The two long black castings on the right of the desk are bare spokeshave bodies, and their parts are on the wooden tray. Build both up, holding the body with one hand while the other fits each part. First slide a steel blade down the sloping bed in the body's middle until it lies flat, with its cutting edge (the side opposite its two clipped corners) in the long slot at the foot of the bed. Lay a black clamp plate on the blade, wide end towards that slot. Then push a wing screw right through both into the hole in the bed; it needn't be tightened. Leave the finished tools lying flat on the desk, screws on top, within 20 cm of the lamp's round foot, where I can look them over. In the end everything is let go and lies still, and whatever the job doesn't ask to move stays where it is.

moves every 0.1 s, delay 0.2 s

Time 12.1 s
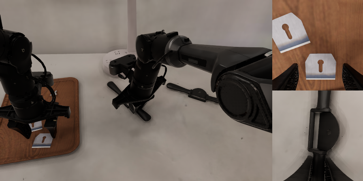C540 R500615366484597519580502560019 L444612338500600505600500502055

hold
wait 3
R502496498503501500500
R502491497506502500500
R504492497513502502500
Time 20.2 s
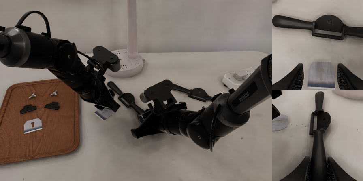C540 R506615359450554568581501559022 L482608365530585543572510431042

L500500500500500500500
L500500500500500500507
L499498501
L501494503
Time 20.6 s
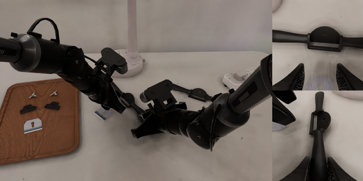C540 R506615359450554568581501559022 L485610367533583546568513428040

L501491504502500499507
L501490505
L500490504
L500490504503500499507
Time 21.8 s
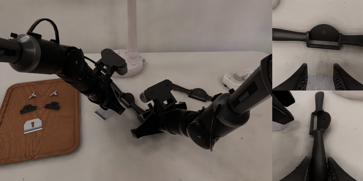C540 R506615359450554568581501559022 L485610366533583545568513428032

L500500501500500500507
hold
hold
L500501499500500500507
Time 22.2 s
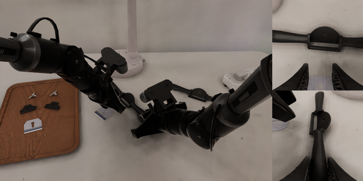C540 R506615359450554568581501559022 L485609367533583546568513428028

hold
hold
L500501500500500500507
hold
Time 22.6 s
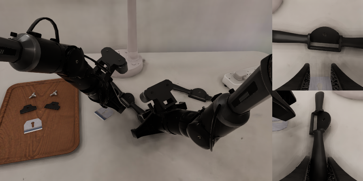C540 R506615359450554568581501559022 L485609367533583546568513428025

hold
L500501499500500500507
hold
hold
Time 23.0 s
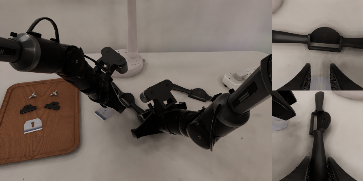C540 R506615359450554568581501559022 L486609367533582546568513428023

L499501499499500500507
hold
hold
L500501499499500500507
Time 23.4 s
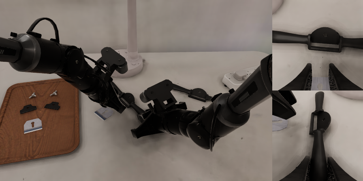C540 R506615359450554568581501559022 L486609367533582546568513428020

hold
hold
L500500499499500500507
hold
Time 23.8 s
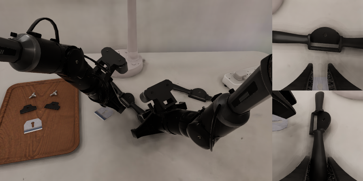C540 R506615359450554568581501559022 L486609367533582546568513428017

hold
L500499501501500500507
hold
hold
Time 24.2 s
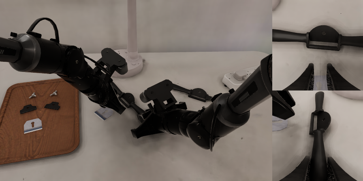C540 R506615359450554568581501559022 L485610366533583545568513427015

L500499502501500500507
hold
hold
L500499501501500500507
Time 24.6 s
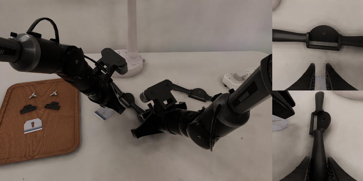C540 R506615359450554568581501559022 L485610366533583545568513427012

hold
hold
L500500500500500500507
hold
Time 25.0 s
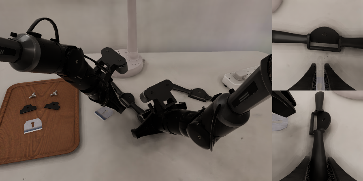C540 R506615359450554568581501559022 L486609367533582546568513428009

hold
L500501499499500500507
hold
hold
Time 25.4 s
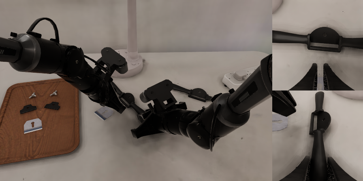C540 R506615359450554568581501559022 L486609367533582546568513428007

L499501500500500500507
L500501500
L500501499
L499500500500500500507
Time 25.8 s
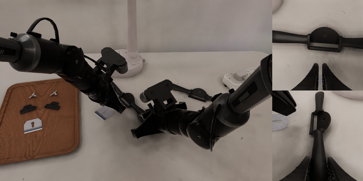C540 R506615359450554568581501559022 L486609367533582546568513428003

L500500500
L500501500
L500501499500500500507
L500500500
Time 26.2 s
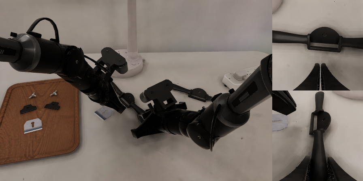C540 R506615359450554568581501559022 L486609367533582546568513428001

L497501498496498501514
L495501497491497502510
L492502495486494504520
L489503494482492506514
L487505492481491508525
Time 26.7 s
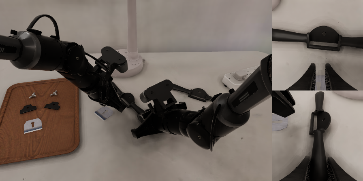C540 R506615359450554568581501559022 L485609366532585543569510428014

L486507491480490509518
L487509491483491509523
L488510492486492508515
L489511492488493507508
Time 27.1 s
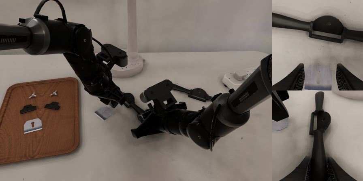C540 R506615359450554568581501559022 L483609365522593528575502434043

L492508494492495505500
L495508496495496504500
L497509498497498502500
L498508499
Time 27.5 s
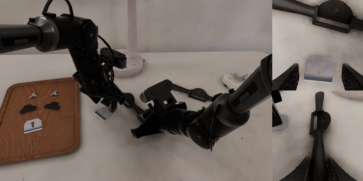C540 R506615359450554568581501559022 L480611363515597519579500438054

L499506499
L499503499
L499502499
L499502499
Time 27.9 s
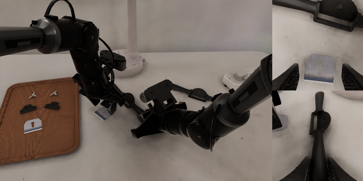C540 R506615359450554568581501559022 L480612363514597518580500439054

L499502499
L499502499
hold
hold
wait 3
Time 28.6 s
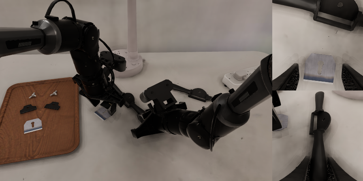C540 R506615359450554568581501559022 L479613363513598517580500440054

L500503501500506501500
L500505502500512501500
L500508502500512501500
L499509501500509501500
L500507501500504500500
L501505501
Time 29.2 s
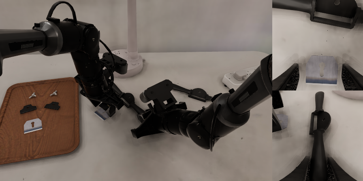C540 R506615359450554568581501559022 L479614363513598516574501433054

L501505502
L501503502
L501503501
L501503500
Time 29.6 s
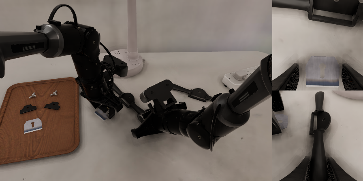C540 R506615359450554568581501559022 L479616363513598515572501431054

L501503500
L500503500
L500503500
L500502500500501499495
L500502500500500499495
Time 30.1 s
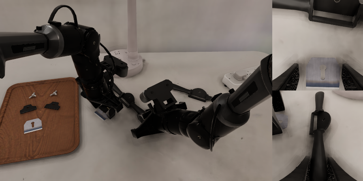C540 R506615359450554568581501559022 L479616363513598516572501431054

L500502500500500499494
L499502500500500500494
L499502500500500500494
L498502500500500500494
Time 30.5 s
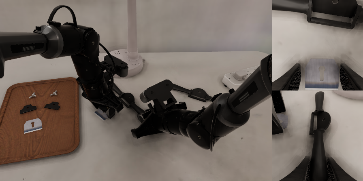C540 R506615359450554568581501559022 L480616363514598516572501430048

L498502499499500500494
L498502499499500501495
L499501499499500501495
L499501499499500501507
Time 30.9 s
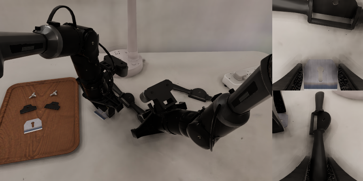C540 R506615359450554568581501559022 L480616364515598516572501431044

L499501499
hold
hold
hold
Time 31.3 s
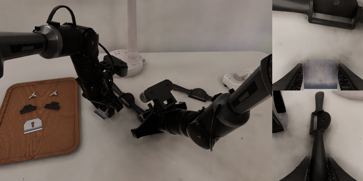C540 R506615359450554568581501559022 L479616364515598516572501431044

hold
hold
L500492499
L500483499
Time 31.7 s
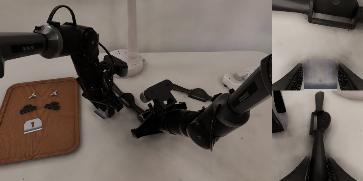C540 R506615359450554568581501559022 L479616364515598516572500431044

L502471500501503493500
L505460503503505486500
L509459507506507479500
L513462509509507475500
L515471510513506474500
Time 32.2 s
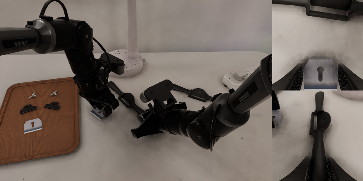C540 R506615359450554568581501559022 L478613362520597511570494429044

L516476510515505474500
L516479512520502477500
L515479514523499479500
L514481516526495486500
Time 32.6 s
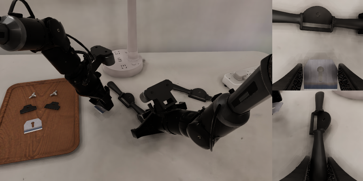C540 R506615359450554568581501559022 L481608362545588516562483423044

L513482518528492492500
L511486518527491500500
L512489516526491505500
L511493513518493506500
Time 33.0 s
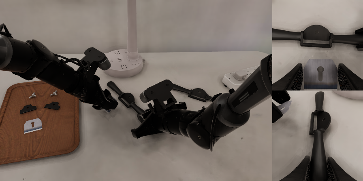C540 R506615359450554568581501559022 L484608365556574537562492422044

L507495510512495506500
L506495508506495504500
L504497506504496502500
L503496506503496502500
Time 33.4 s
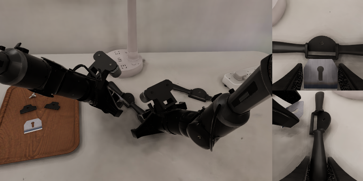C540 R506615359450554568581501559022 L487610368548570553566512425044

L504493505503497503500
L504491505503497504500
L505489506503497504500
L505489506504497504500
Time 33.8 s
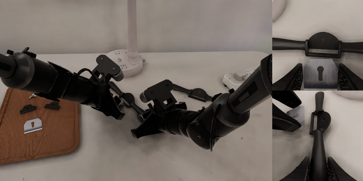C540 R506615359450554568581501559022 L487612368544571554567514427044

L505489505504497503500
L504490505505497502500
L504490505505497501500
L504490505505498500500
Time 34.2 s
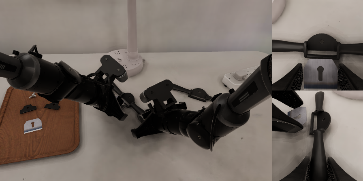C540 R506615359450554568581501559022 L488612368540572556567519428044

L504491504505498499500
L504491504504499498500
L504491504503499499500
L503491504502499499500
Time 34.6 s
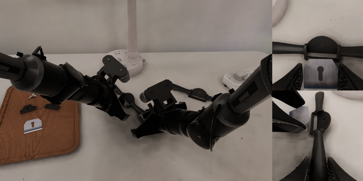C540 R506615359450554568581501559022 L489612369539571558567521429044

L503491504502499499500
L504491504503499499500
L503491503
L503491503
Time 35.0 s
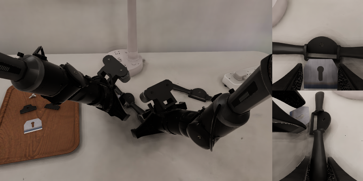C540 R506615359450554568581501559022 L489612369539571558568521429044

L502492503
L501493503
L500493503
L500494502
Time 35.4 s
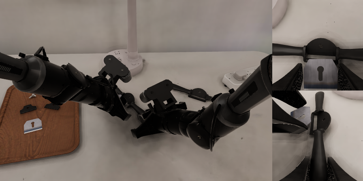C540 R506615359450554568581501559022 L490612369539571559568521430044

L500495501
L501497501
hold
hold
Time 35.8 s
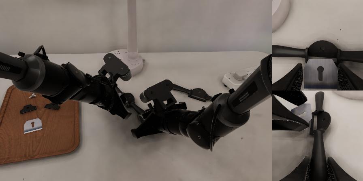C540 R506615359450554568581501559022 L490610370539570560568522430044

L500500500500501498500
L501500500499500499500
hold
L500502498
L500502498
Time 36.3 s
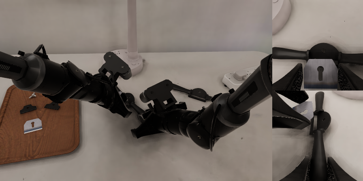C540 R506615359450554568581501559022 L490610370539569561568522430044

L500502498
hold
hold
L500501499500501498500
